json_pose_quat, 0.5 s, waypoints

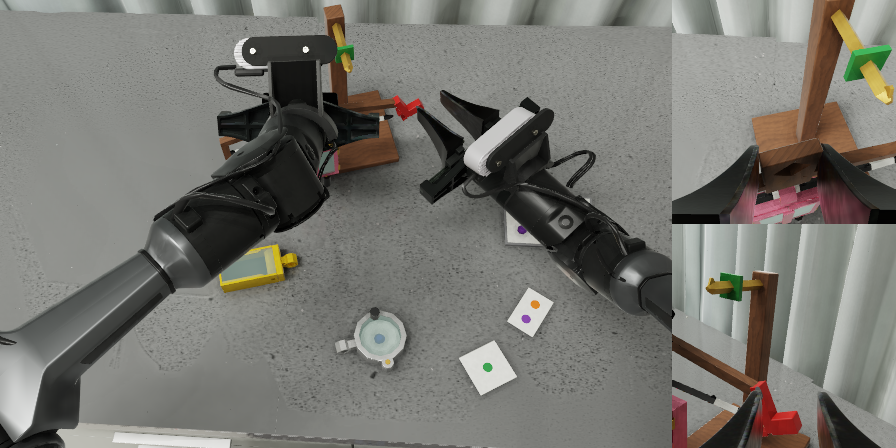R 431 -70 158, 74 67 1, 67 -74 11, 27. L 415 75 185, 79 2 -61, 3 -100 0, 30. Camera -1 -5 715, 46 7 -88, 6 -100 -4
{"right": {"position": [0.431, -0.070, 0.158], "rotation": [0.218, -0.640, -0.291, -0.677], "gripper": 0.027}, "left": {"position": [0.415, 0.075, 0.185], "rotation": [0.006, -0.898, -0.014, -0.440], "gripper": 0.030}}

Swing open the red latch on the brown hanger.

{"right": {"position": [0.443, -0.065, 0.143], "rotation": [0.446, -0.696, -0.059, -0.560]}, "left": {"gripper": 0.000}}
